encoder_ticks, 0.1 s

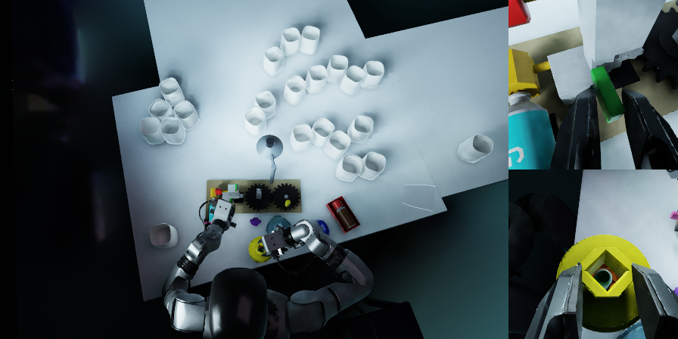R joints -34 -60 33 -29 27 23 66, 171 -45 124, -24 73 -64, 95 32 2, 34. L joints -22 30 -24 -17 -42 48 23, 330 65 39, 76 -30 -57, -36 -93 2, 18. Camera 77 -22 1150, 33 0 -94, -1 -100 0
1659,1365,2420,1718,2360,2305,2799,34,1802,2391,1776,1854,1565,2590,2310,18

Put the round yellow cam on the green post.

1673,1375,2433,1739,2337,2277,2798,0,1803,2389,1775,1854,1570,2591,2320,14
